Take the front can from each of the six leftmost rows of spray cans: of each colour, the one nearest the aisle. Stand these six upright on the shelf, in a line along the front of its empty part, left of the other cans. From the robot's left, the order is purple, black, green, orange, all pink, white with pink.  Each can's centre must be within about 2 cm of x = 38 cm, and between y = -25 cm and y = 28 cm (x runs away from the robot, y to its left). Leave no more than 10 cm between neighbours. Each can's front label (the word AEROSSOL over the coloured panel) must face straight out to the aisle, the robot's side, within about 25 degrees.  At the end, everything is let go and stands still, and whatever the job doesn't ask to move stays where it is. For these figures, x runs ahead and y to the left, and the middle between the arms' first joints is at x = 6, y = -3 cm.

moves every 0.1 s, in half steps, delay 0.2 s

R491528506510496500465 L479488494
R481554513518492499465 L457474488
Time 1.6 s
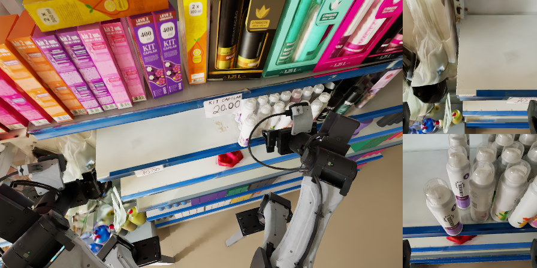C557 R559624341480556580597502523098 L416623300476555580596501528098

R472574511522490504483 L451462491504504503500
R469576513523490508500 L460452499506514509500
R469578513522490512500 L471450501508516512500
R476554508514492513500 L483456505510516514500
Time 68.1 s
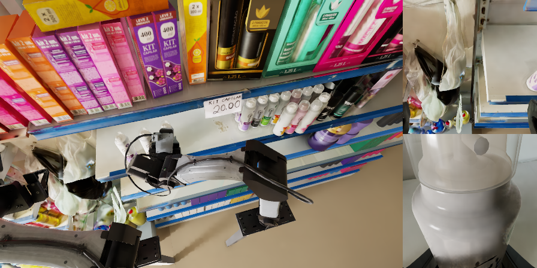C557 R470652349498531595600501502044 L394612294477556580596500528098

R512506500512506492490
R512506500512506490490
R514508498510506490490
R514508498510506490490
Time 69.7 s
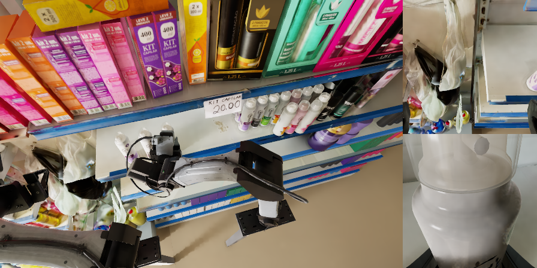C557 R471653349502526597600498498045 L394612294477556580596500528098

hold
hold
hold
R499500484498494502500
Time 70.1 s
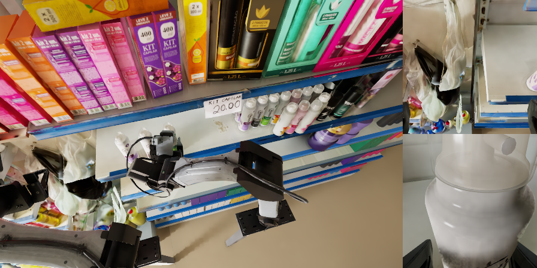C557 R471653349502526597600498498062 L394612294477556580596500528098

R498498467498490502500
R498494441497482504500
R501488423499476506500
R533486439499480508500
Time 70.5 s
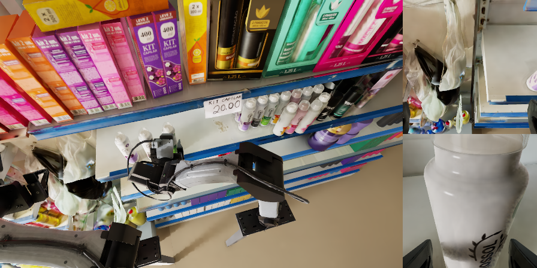C557 R471654346500526597600495502062 L394612294477556580596500528098

R560488462499488506500
R566490481499494504500
R567490498499500504500
R571494511500504502500
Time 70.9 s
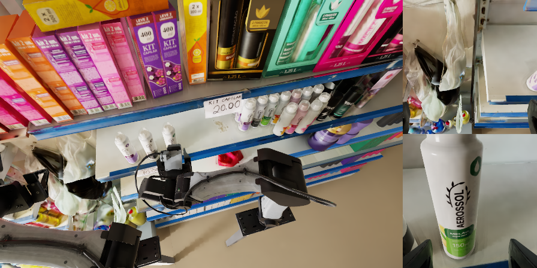C557 R478654337490526596599497511062 L394612294477556580596500528098

R578494520500506502500
R558494518500506502500
R559494523500508502500
R565498526498510500500
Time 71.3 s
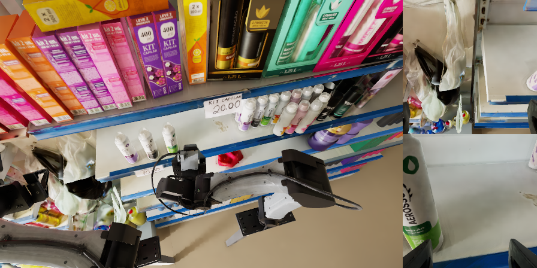C557 R490653337490525596599498510062 L394612294477556580596500528098

R580498532498512500500
R557498524498508502500
R557500522498510500500
R565502526496512497500
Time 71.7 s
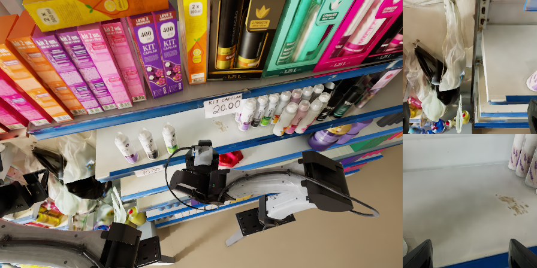C557 R501652342496525597600499504062 L394612294477556580596500528098

R578502530498514500500
R557500520498510500500
R555502520496510497500
R563504523496512497500
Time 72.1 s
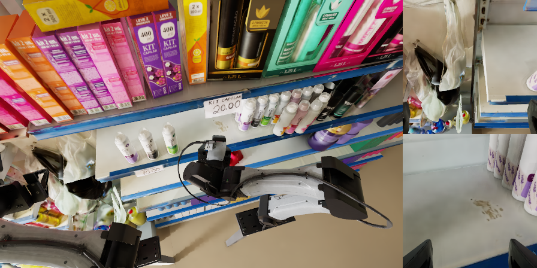C557 R513652346504525597600500496062 L394612294477556580596500528098

R578504528496514497500
R555502520496508497500
R554504518495508495500
R561508521495512495500
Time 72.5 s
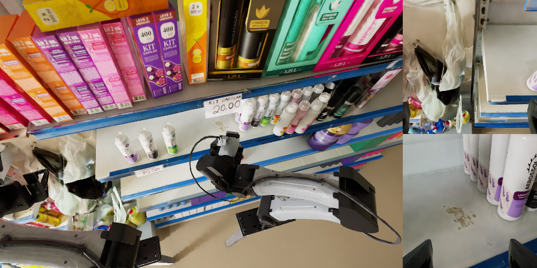C557 R526651350513524596599501487062 L394612294477556580596500528098

R575506523496516497500
R552504517496510497500
R552506515494508497500
R560506519494510497500
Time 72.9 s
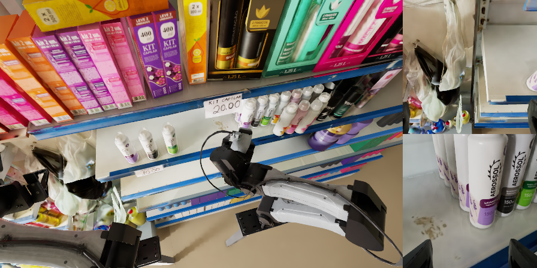C557 R537652353523524594597500477062 L394612294477556580596500528098

R575506521494514499500
R548506515494506497500
R546508514494506497500
R556508518494508497500
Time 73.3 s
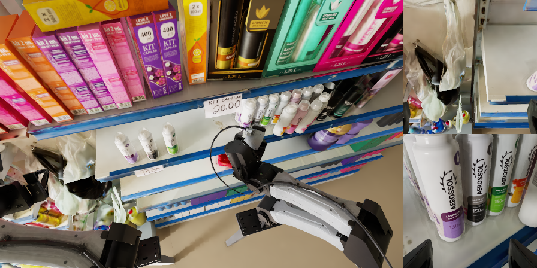C557 R550651356532525591594500466062 L394612294477556580596500528098

R570506518494512499500
R546506514494504499500
R534506514494502499500
R532506514496500499500
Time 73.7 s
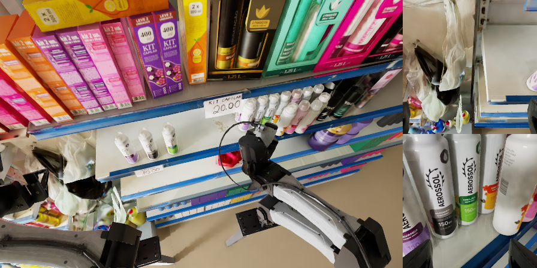C557 R561652358542525587590500457062 L394612294477556580596500528098

R534506512496502499500
R527508511496500499500
R518504511496498499500
R515504509498498502500
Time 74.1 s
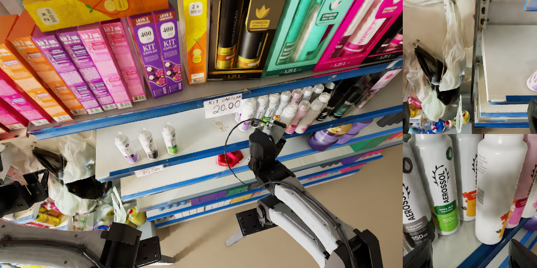C557 R567652359546525585588500453062 L394612294477556580596500528098

R511504508
R509504508498498502500
R509502508
R511500508500498502500
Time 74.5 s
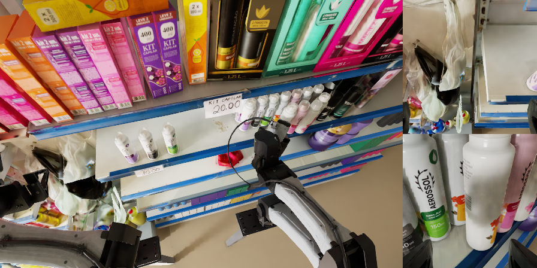C557 R571652360548525584587499451062 L394612294477556580596500528098

R511500508500500502500
R505502507
R499504506
R497502508
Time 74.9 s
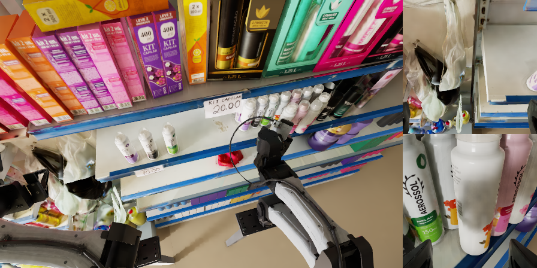C557 R574651360550525583586499449062 L394612294477556580596500528098

R497502508
R497502506
R497502506
R497500504
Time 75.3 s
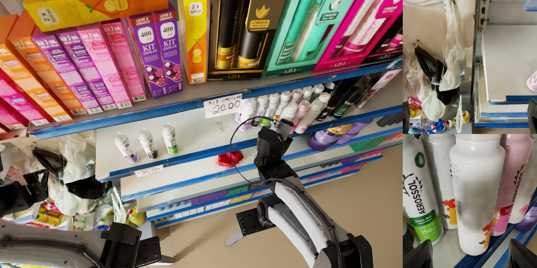C557 R574652360550526583586499449062 L394612294477556580596500528098

R497500504
hold
hold
hold
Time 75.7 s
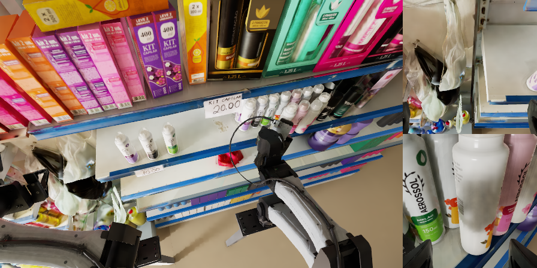C557 R573652361548527583587499450062 L394612294477556580596500528098

hold
R509496516502512500500
R519496530502524500500
R531496534500528500500
R537482531506528501500
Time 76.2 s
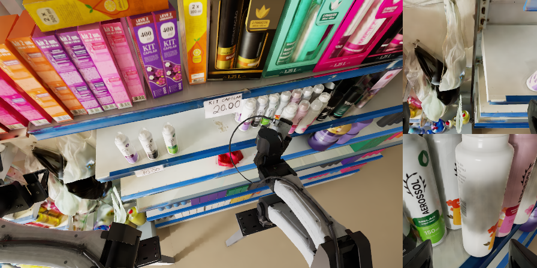C557 R573653362549527583586498449062 L394612294477556580596500528098

R534474524510524502500
R524474516510516502500
R518478511508514503500
R518478513508512503500
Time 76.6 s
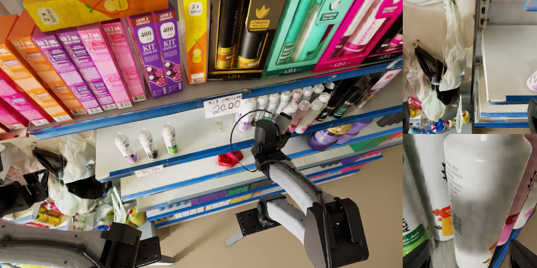C557 R578655367558529576580495440062 L394612294477556580596500528098

R518478515508512501500
R516480513508510501500
R516480513508510501500
R516478515508510501500
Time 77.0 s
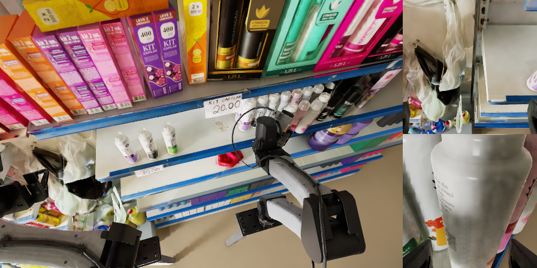C557 R580655369561529574578496437062 L394612294477556580596500528098

R514480515508510501500
R508480510508508501500
R507480505508506501500
R506478503508506501500
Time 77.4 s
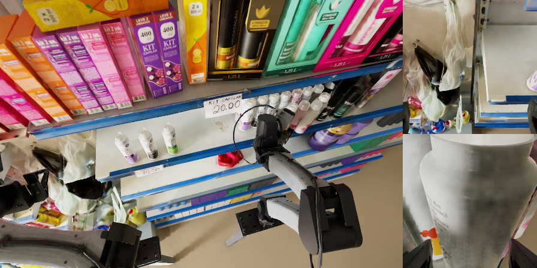C557 R582655371563529572576496435062 L394612294477556580596500528098

R506478503508506501500
R506480503506506501500
R504480503506506501500
R504484503506504501500
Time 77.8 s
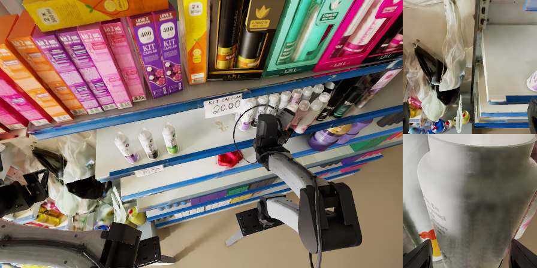C557 R582655371563528572576496435062 L394612294477556580596500528098

R502494498
hold
hold
hold
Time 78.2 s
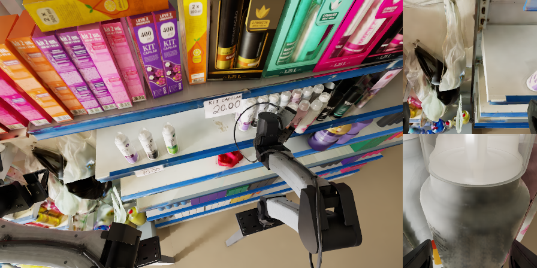C557 R583653372565527571574498433062 L394612294477556580596500528098

hold
R500500500500500500460
R500500500500500500460
R500500502500500500460
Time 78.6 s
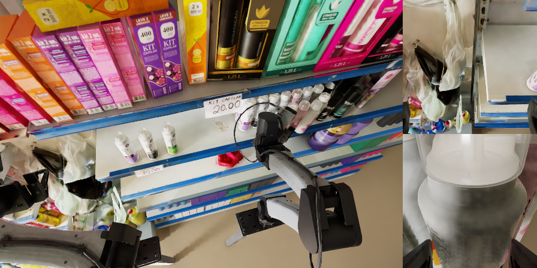C557 R583653371565527571574499433053 L394612294477556580596500528098

R500500502500500500460
R500500502500500500460
R498494500
R496488499
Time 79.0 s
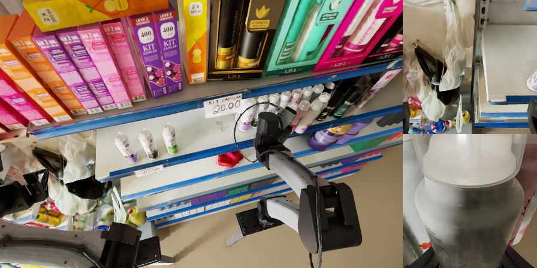C557 R583653371565527571574499433044 L394612294477556580596500528098

R494480499
R494474499
R483474493
R472476487506500501490
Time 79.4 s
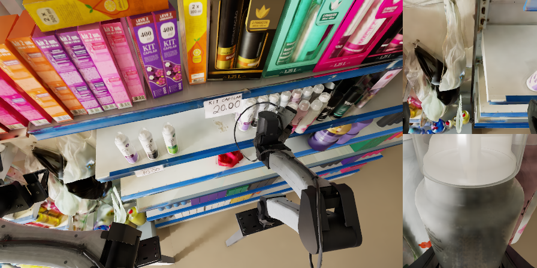C557 R583652371565529570574496433044 L394612294477556580596500528098

R457478480508502501490
R447478476510504502490
R435476476512502502490
R431474478514500502490
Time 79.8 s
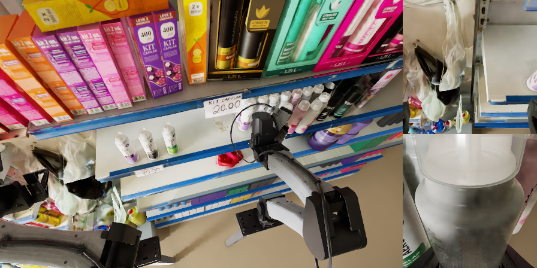C557 R577652369564530571576494435044 L394612294477556580596500528098

R432476480516500503490
R433476476515500505490
R432482470513500504490
R438480471517500507490
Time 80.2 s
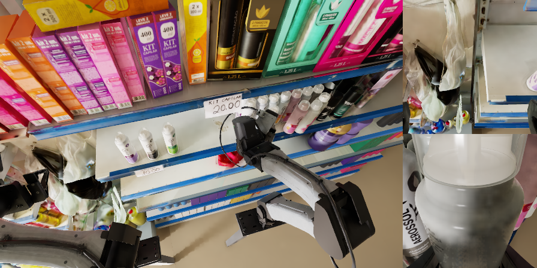C557 R564652365559530575579493440044 L394612294477556580596500528098

R432478482521502508490
R426478491521504510490
R431480498521504510490
R430480506524500514490
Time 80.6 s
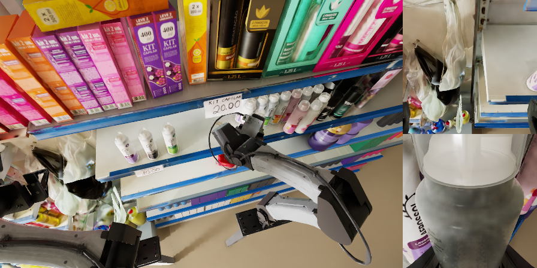C557 R551651361556531577582489444044 L394612294477556580596500528098

R429482510522498512490
R431486512517494507490
R441490512513494504490
R454490510512496500490
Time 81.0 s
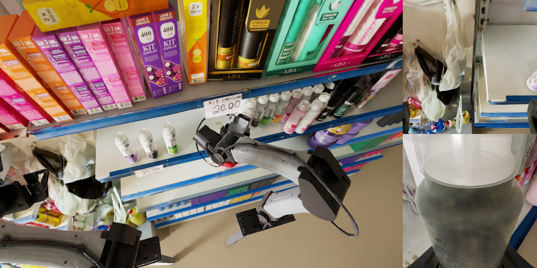C557 R539651362553530579584495446044 L394612294477556580596500528098

R460490509511496498490
R473492505509498497490
R477492504509498497490
R479490504509498495490
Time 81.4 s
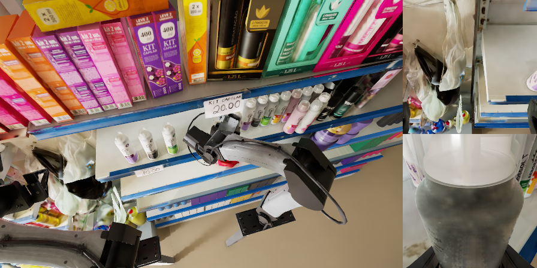C557 R531651363549530582586498449044 L394612294477556580596500528098

R479492504507496495490
R483490503507498495490
R489494502507498495490
R494502501505498493490
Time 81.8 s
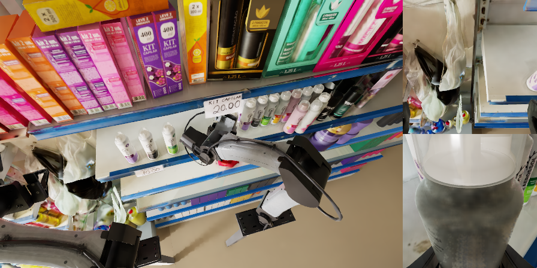C557 R528652364548530583587499450044 L394612294477556580596500528098

R498508500505500493490
R500508498502500488490
R503506496502500488490
R503502496504500490490
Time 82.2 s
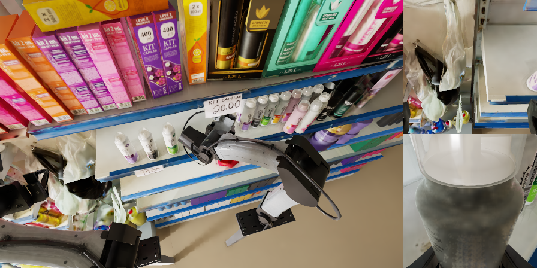C557 R527652365547530583587502450044 L394612294477556580596500528098

R505500495504500490490
R505500495504500490490
R503500496504500490490
R505502497503500492490
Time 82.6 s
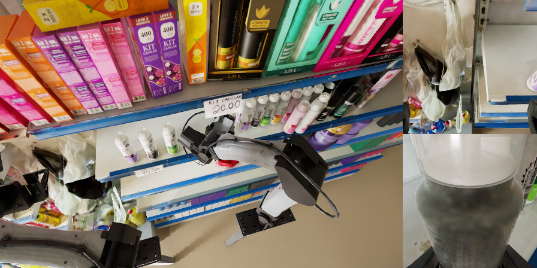C557 R526652365547529583587501450044 L394612294477556580596500528098

R505504497501500494490
R505504497
hold
hold
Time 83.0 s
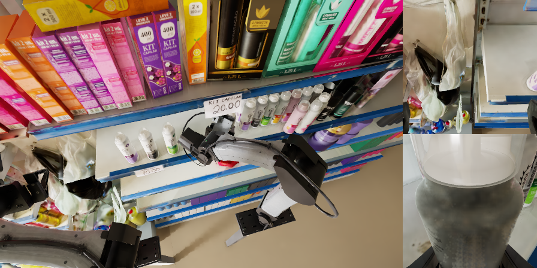C557 R527652364548527583587499450044 L394612294477556580596500528098

hold
hold
hold
R500500500500500500539
R500500500500500500539
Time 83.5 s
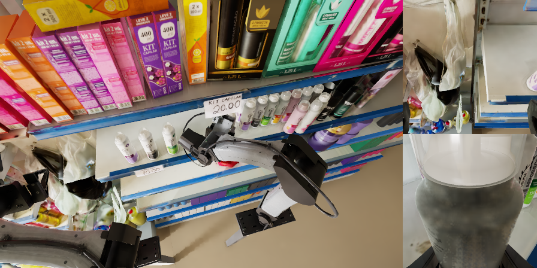C557 R527653364548527583587498450044 L394612294477556580596500528098

R498500500500500500531
R498504500
R498504500
R498504500
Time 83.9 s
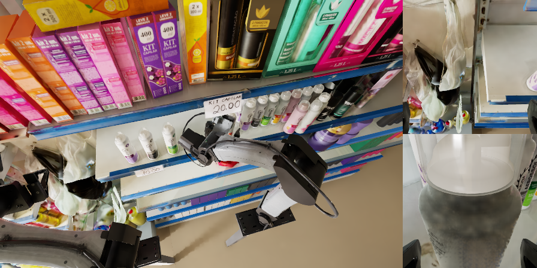C557 R527652364549525584587498450081 L394612294477556580596500528098

R498504500
R498504500498484502500
R498502502498468502500
R507498493490456486500
R509498494485450471500
R505510497482446464500
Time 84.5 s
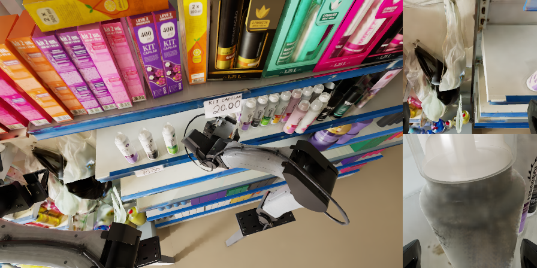C557 R525652365538524589590514458081 L394612294477556580596500528098

R500514500484444467500
R492512501486442473500
R486510502489440480500
R482510501493438484500
